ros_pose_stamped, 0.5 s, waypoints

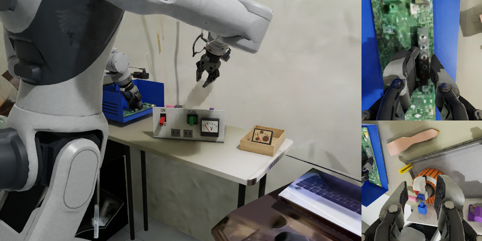R 506 -79 186, 16 45 -88, 8 -89 -44, 37. L 435 209 54, 52 1 -86, 2 -100 0, 13. Camera -517 -756 445, 75 58 -32, 61 -79 0
right_pose: {position: {x: 0.5062, y: -0.0788, z: 0.1864}, orientation: {x: -0.969, y: -0.019, z: -0.089, w: 0.229}}
right_gripper: {position: 0.0367}
left_pose: {position: {x: 0.4348, y: 0.2091, z: 0.0544}, orientation: {x: -0.963, y: -0.009, z: -0.269, w: 0.003}}
left_gripper: {position: 0.0134}

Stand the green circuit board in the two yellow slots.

right_pose: {position: {x: 0.4944, y: -0.0244, z: 0.2032}, orientation: {x: -0.964, y: 0.012, z: -0.027, w: 0.263}}
right_gripper: {position: 0.0388}
left_pose: {position: {x: 0.4424, y: 0.1467, z: 0.1714}, orientation: {x: -0.946, y: 0.029, z: -0.320, w: 0.043}}
left_gripper: {position: 0.0000}
